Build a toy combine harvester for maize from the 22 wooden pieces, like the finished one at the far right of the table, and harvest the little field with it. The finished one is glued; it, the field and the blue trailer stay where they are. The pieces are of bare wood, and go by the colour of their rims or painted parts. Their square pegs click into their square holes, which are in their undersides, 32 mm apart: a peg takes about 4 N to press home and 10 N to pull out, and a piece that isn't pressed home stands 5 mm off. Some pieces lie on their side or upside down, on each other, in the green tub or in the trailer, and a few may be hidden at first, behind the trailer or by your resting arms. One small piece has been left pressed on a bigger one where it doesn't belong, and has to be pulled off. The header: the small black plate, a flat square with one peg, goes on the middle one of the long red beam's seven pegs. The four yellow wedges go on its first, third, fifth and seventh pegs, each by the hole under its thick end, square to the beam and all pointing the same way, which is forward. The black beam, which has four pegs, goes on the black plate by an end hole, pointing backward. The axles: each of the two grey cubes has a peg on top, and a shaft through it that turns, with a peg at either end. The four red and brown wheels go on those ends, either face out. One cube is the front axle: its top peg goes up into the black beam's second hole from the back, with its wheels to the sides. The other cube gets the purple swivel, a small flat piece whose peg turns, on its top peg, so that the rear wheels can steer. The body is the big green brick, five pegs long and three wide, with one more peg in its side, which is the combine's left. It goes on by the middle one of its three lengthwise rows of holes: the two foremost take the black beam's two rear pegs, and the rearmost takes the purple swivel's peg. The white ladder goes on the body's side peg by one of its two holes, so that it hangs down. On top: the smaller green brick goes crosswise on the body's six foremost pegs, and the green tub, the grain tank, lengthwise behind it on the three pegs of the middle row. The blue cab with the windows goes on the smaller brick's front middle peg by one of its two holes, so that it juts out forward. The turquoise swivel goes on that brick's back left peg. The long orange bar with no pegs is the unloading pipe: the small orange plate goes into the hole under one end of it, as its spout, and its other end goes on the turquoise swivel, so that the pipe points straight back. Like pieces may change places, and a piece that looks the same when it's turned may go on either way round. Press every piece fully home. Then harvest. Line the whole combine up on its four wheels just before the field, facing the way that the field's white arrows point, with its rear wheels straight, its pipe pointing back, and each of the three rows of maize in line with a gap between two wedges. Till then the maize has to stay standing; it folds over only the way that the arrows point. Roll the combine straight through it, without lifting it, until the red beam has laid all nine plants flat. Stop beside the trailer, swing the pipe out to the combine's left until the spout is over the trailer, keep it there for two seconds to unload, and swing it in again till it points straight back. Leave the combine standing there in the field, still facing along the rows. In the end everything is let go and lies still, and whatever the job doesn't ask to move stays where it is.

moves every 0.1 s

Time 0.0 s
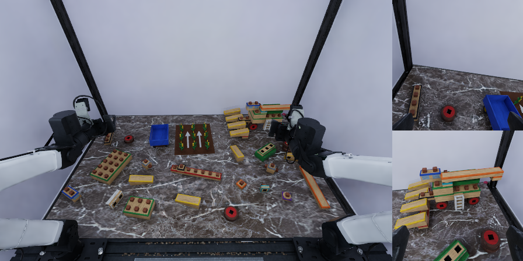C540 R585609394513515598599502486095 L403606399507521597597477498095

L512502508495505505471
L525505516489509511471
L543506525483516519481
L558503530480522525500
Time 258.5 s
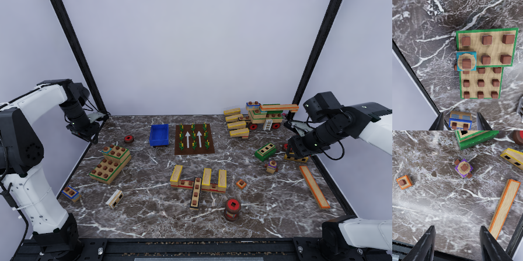C540 R580615356489591539596500527043 L388626381498600507592505462033

L467528416481508504500
L472533417481510504500
L479533424483510503500
L484531430485510502500
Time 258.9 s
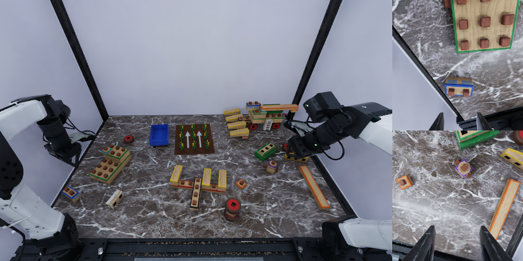C540 R580615356489591539596500527043 L379630357494600494590503457033

L489533451488508501500
L493536468490506501500
L496532484492505500500
L498526492493503500500
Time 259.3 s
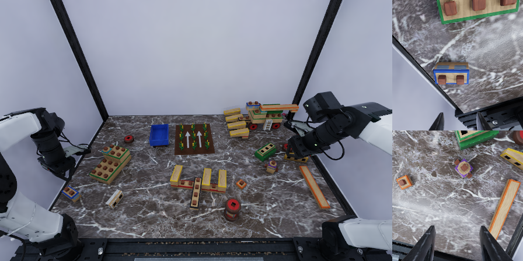C540 R580615356489591539596500527043 L377636348492599490588502452033

L498519495495502500500
L499517494494501499500
L499517493493501499500
L500517491493500499500
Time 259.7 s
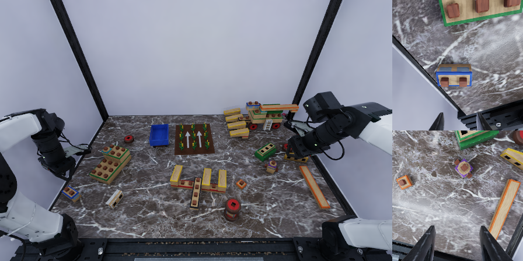C540 R580615356489591539596500527043 L377636348492599491587503451033

L500516492493500499500
L500512495494500499500
L500507498497500499500
L500502500
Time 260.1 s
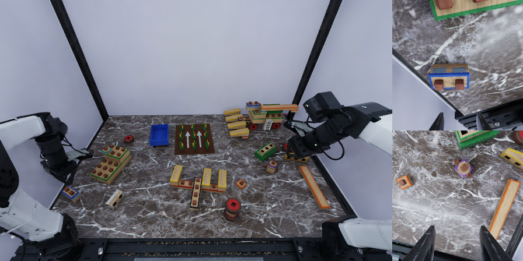C540 R580615356489591539596500527043 L377640347492599485587499451033

hold
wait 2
L500503498
L499507497
L499512497
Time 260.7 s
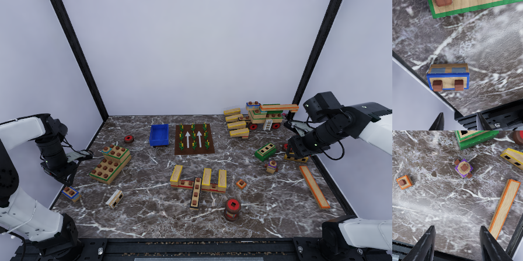C540 R580615356489591539596500527043 L376642346493599484587499451033

L498514498500500501500
L498515500
L498515501
L498515501
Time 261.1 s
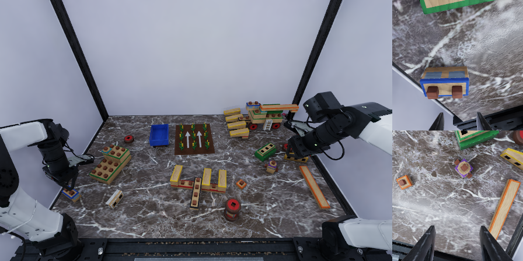C540 R580615356489591539596500527043 L376646344492598484587499451033

L497514501
L497515501
L497515501
L497515500
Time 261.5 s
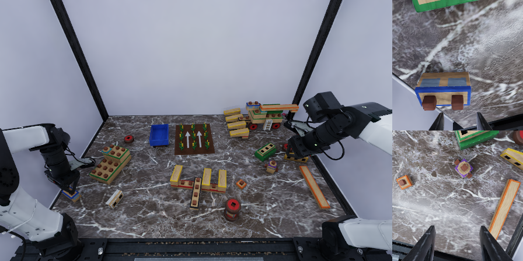C540 R580615356489591539596500527043 L376650344492598484587499451033

L497515500
L498510501
L498506502
L499503503
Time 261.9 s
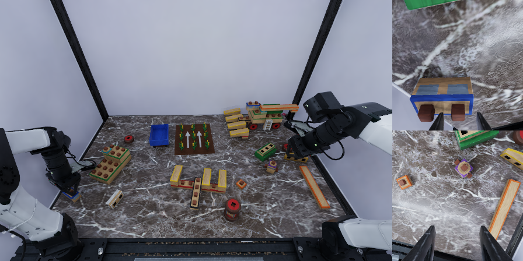C540 R580615356489591539596500527043 L376653344492599485587499451033

L499502502
hold
hold
hold
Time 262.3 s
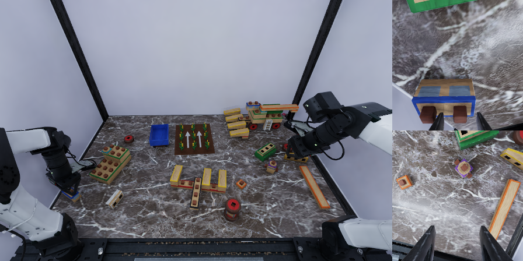C540 R580615356489591539596500527043 L375653344492599485587500451033

hold
hold
L500500500500500500467
L500500500500500500467
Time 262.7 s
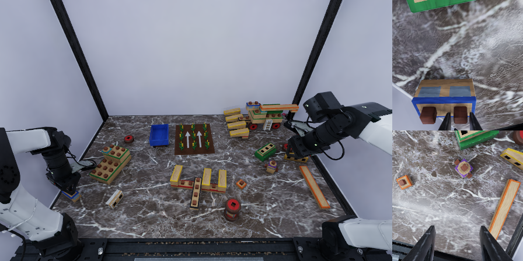C540 R580615356489591539596500527043 L375653344492599485587500451016

L500500500500500500482
L500500500500500500489
L500500500500500500489
L500500500500500500489
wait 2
L500483502500502500490
L500466505500503500490
L502446522501515499490
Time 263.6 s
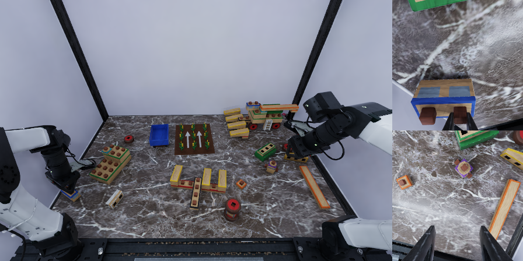C540 R580615356489591539596500527043 L375650345492598484586499450013

L503432538502525499490
L511439549501537498490
L518454549498544498490
L524472546495548498490
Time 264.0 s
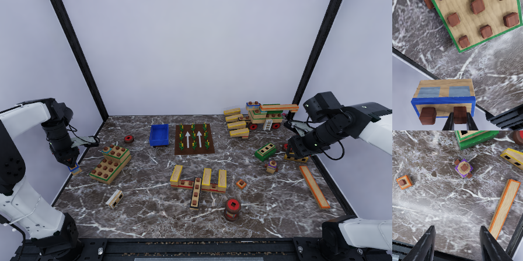C540 R580615356489591539596500527043 L377633363488599494565503424013

L526478547495549499490
L530480550497550499490
L532482552499550500490
L537484549499550500490
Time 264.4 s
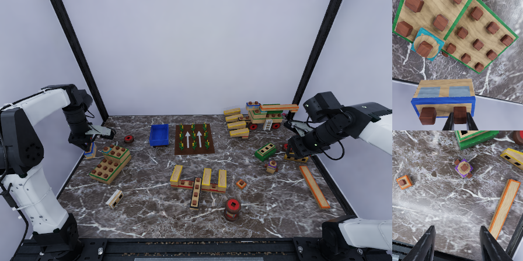C540 R580615356489591539596500527043 L386629380486599498522501403013

L540485547499550501490
L540486540499546501490
L538487533499542502490
L527495520499531501490
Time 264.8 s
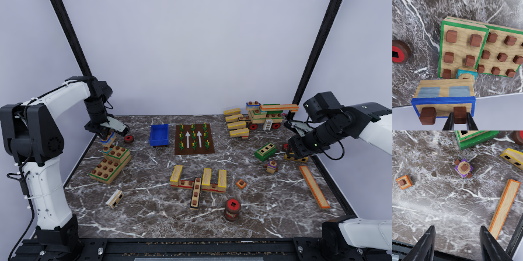C540 R580615356489591539596500527043 L399628394486599505478502402013

L518501511499522501490
L511504504499513501490
L510505503500507501490
L511506502501504500490
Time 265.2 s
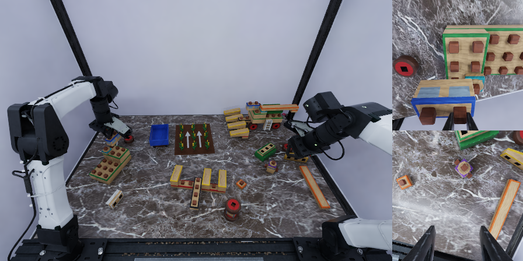C540 R580615356489591539596500527043 L402629396485599505466500406013

L512507501
L509505501
L507501502
L505499502
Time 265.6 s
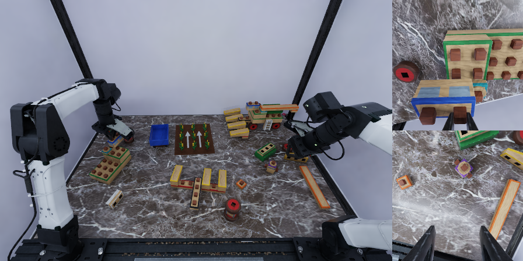C540 R580615356489591539596500527043 L403631396485599505464500407013

L505498501
L505498501
L504498500
L503498500
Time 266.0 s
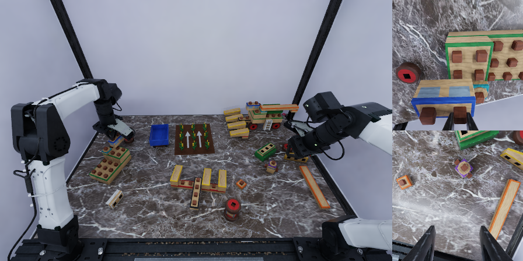C540 R580615356489591539596500527043 L404631396485599506463500407013

L501498500
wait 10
L501501500
L501504500
L502507500
L503508500
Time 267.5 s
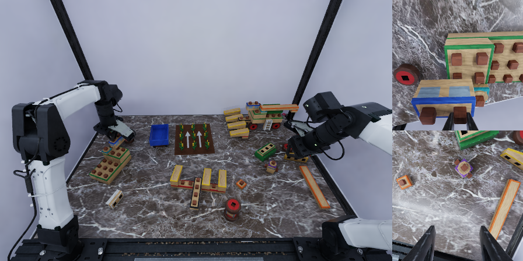C540 R580615356489591539596500527043 L404633396485599505464500407013

L503504501
L503501502
L502499502
L502499501
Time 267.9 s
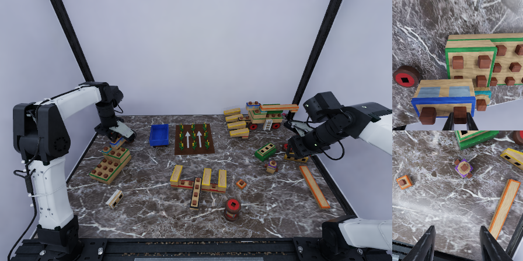C540 R580615356489591539596500527043 L405634396485599506464500407013

hold
hold
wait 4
L500500500
L499502500
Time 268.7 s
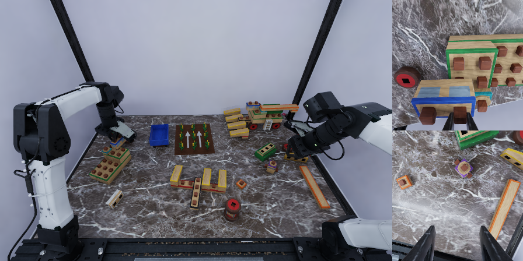C540 R580615356489591539596500527043 L405634396485599506464500407013

hold
hold
hold
hold
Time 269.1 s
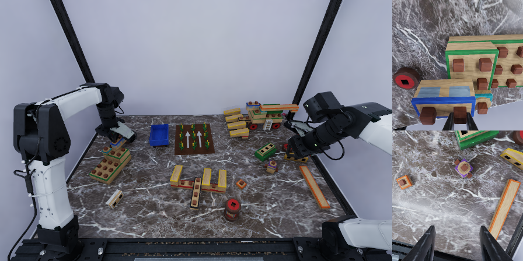C540 R580615356489591539596500527043 L405635396485599506464500407013

hold
hold
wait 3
L500502500
L500504500
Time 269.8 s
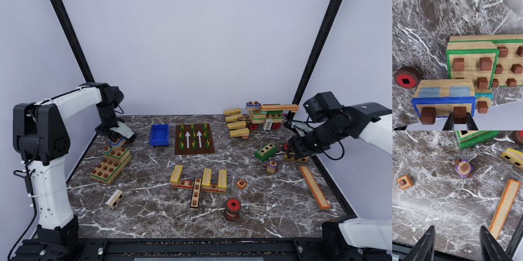C540 R580615356489591539596500527043 L405634396486599506464501407013

L500504500
L500503500
hold
L500502500
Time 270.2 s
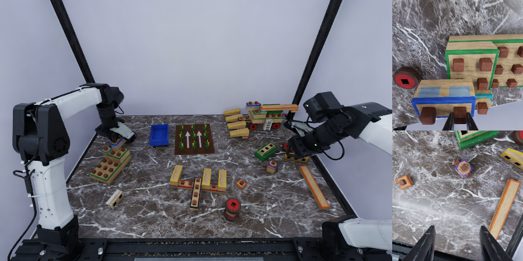C540 R580615356489591539596500527043 L405635396485599506464501407013

hold
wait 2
L500503500
L500504500
L500504500
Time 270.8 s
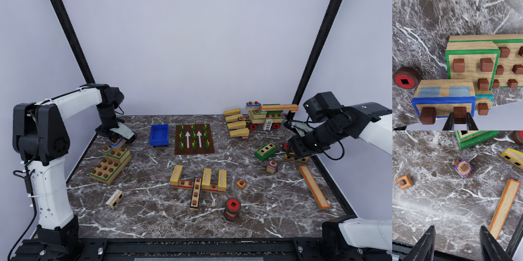C540 R580615356489591539596500527043 L405635396485599507464501407013

L500503500
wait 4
L500502500499500500490
L501503500
L501503500
L501509498497500501490
L501514497495500500490
L501519495494500500490
L502524493492500500490
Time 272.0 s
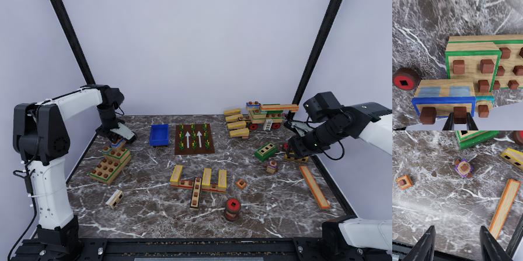C540 R580615356489591539596500527043 L405636396485599506464501407013

L502522493493500500490
L501521493493500500490
L501520493493500500490
L501518493493500500490
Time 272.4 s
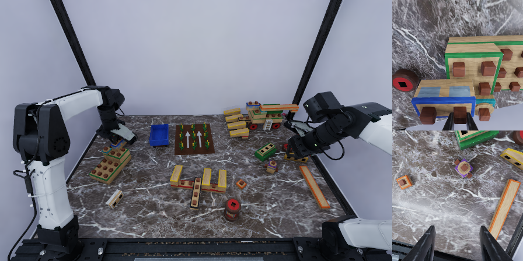C540 R580615356489591539596500527043 L405637396485599506464501407013

L501506497496500500490
L500495500499500501490
L500494500
L500494500
L500494500
L500494500
L500494500
